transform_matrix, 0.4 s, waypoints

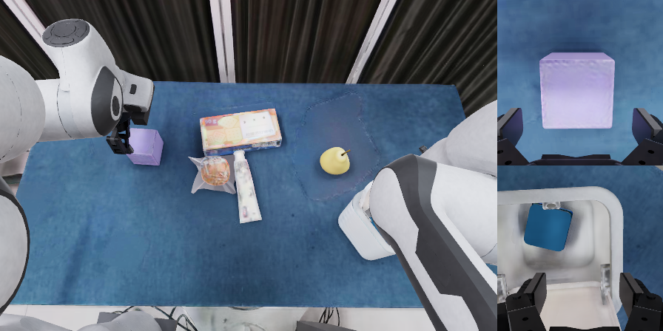R 303 -245 215, -3 6 -100, -57 82 6, 57. L 457 320 117, -1 0 -100, -100 -3 1, 85. Camera 110 11 853, 37 4 -93, 10 -100 0
right matrix: -0.821 -0.570 -0.030 0.303 -0.571 0.819 0.058 -0.245 -0.009 0.065 -0.998 0.215; gripper: 0.057
left matrix: 0.025 -1.000 -0.007 0.457 -1.000 -0.025 0.002 0.320 -0.002 0.007 -1.000 0.117; gripper: 0.085

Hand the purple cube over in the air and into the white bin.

right matrix: -0.821 -0.570 -0.029 0.303 -0.570 0.819 0.058 -0.245 -0.009 0.064 -0.998 0.215
left matrix: 0.028 -1.000 -0.001 0.456 -1.000 -0.028 0.005 0.319 -0.005 0.001 -1.000 0.113
